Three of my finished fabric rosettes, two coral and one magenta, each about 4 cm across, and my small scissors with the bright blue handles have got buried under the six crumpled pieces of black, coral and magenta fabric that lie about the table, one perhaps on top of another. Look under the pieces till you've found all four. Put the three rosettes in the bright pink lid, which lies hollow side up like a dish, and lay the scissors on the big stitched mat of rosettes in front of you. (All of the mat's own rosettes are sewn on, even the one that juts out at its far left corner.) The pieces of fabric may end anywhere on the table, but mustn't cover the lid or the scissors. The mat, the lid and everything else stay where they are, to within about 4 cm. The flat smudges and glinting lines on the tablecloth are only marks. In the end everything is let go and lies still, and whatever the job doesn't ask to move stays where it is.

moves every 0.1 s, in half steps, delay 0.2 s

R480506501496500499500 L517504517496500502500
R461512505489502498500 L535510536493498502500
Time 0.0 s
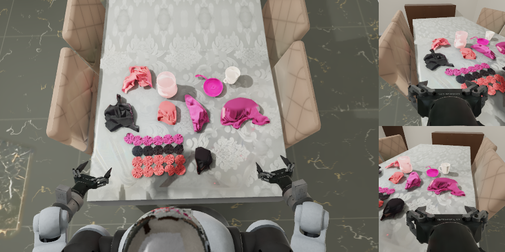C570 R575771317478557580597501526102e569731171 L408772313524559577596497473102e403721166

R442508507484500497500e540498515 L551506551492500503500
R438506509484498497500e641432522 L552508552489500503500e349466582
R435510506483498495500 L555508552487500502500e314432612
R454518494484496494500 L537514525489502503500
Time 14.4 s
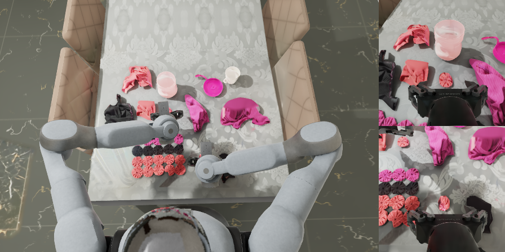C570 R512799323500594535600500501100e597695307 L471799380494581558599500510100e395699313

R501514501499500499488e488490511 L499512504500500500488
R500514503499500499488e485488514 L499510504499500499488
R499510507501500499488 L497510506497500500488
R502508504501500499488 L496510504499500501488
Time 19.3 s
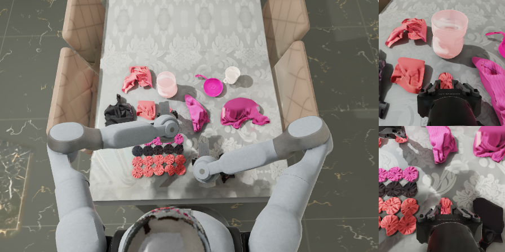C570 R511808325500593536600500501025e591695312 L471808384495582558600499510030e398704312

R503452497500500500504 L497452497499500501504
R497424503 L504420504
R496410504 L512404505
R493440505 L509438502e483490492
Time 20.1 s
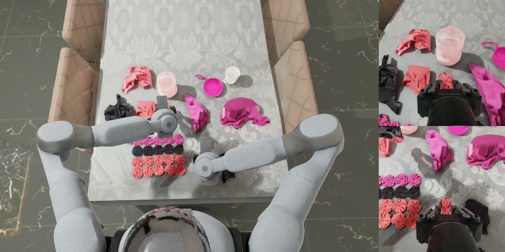C570 R512794325500594535600499501025e595687310 L470794383494582557599500510030e394699312

R496494502 L506492505
R497496503 L504494504
R497498503 L503496503
hold
hold
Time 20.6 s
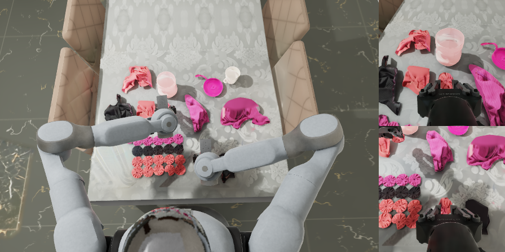C570 R512794325500593536600500501025e595687310 L470794383494582557599500510030e394699312

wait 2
L516486509503506500500
L531472520504512498500
L548478530507516498500
L556490539508520497500
L557500538507522498500
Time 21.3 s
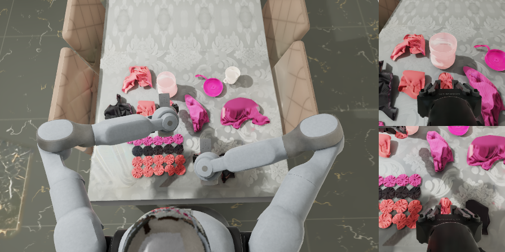C570 R512793325500593536600500501025e595687310 L477789387500580560600499502030e395698313

L549500541508520500500e522516506
L555500541508524500500e522520506
L547506534507520498500
L545502537508520497500
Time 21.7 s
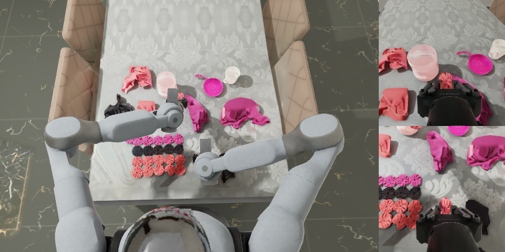C570 R512793325500593536600500501025e595687310 L488789394511576564599498486030e400699315

L552504538507524498500
L540506533507520501500
L542502537508520500500
L549504538508524500500e524514506
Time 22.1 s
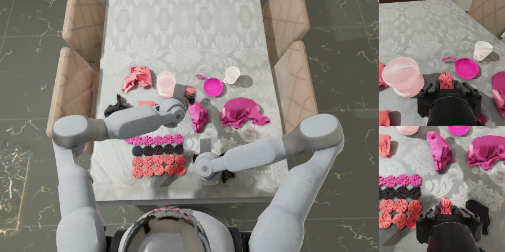C570 R512793325500593536600500501025e595687310 L500789401524572565595497469030e404700316

L543502539508520500500e526516504
L542510537505518497500
L548516540507520498500
L548520543508518500500
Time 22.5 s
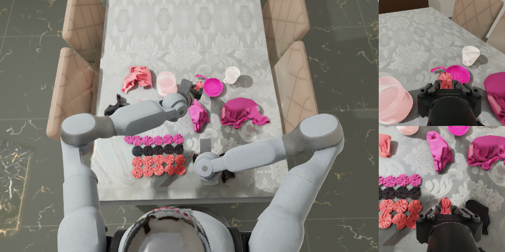C570 R512793325500593536600500501025e595687310 L511788408536568564588498453030e410702318

L523516528506508500500
L514528526503504500500e530528497
L521540524501506501500e538536496
L525544520500504500500
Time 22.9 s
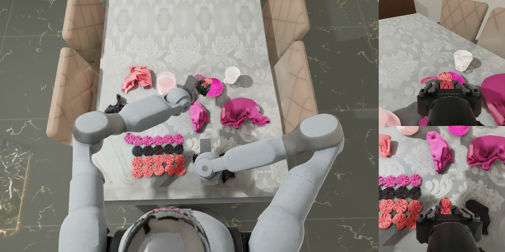C570 R512793325500593536600500501025e595687310 L520791414544564563582499443030e418704320

L515532522501502499500
L505522518
L501524511
L503522508
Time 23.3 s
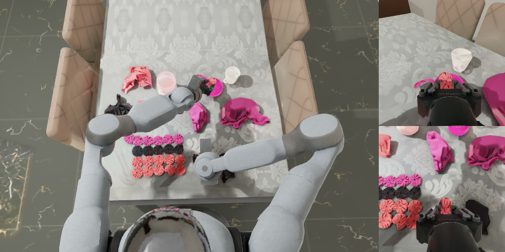C570 R512793325500593536600500501025e595687310 L526798417547564561580499440030e426709319

L502522507
L500518506
L499514504e507520493
L500514503e507522493
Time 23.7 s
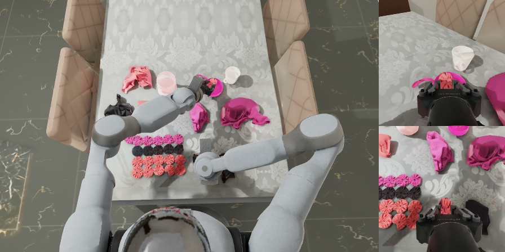C570 R512793325500593536600500501025e595687310 L527801419547564561580499440030e430712319

L501516501
L503514503
L502510504
L497506503
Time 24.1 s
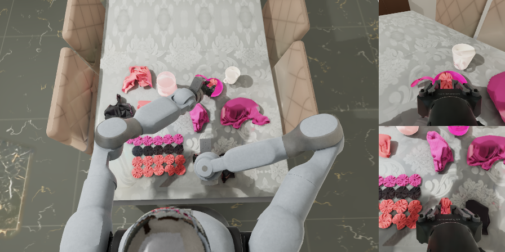C570 R512793325500593536600500501025e595687310 L527804419547564561580499440030e431714318

L496502502
hold
hold
L497502500
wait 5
L500500500501500501525
L500500500501500501525
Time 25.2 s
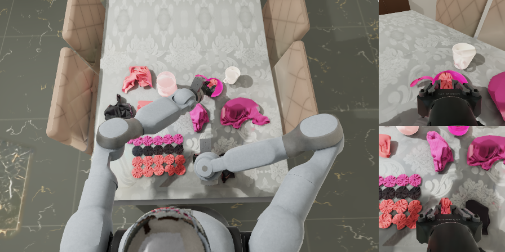C570 R512793325500593536600500501025e595687310 L527805419546564562580499440030e432715317

L501498499500502500518
L500496500500502500505
R502490507e496476504 L496472502
R504478514500502500500e499466501 L494446497
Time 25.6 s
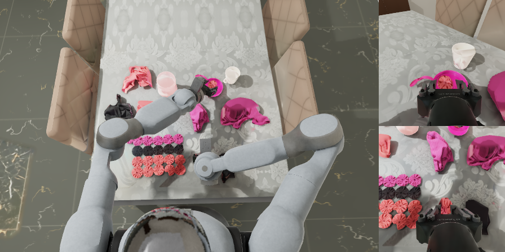C570 R512793325500593536600500501025e595686310 L527805419547564562580500440054e431714318

R507480528 L494426497
R508490534500502500500 L498424493e459484501
R509492541500504500500 L500424492e460488499
R507494528 L502452491
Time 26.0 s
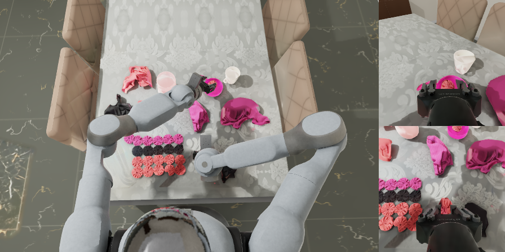C570 R512791328500593535600500501025e595682310 L525794419546564562580501440054e426710319

R509496532500504500500 L489456488499498499500
R511500539499504499500 L472450483494494500500
R511498553500506500500 L465432485496492502500
R508498534 L487452488
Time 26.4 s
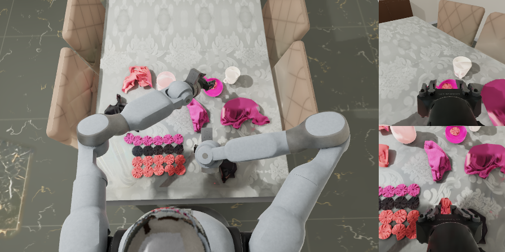C570 R514790336501594535600499498025e596681310 L520783417544565562582499442054e418707318

R509498535500506500500 L478476480497496500500
R509500541 L449488473494492500500
R510498552503506500500e508516494 L433484473494490500500e441476488
R509500532e508520494 L466488478494494500500e467472495
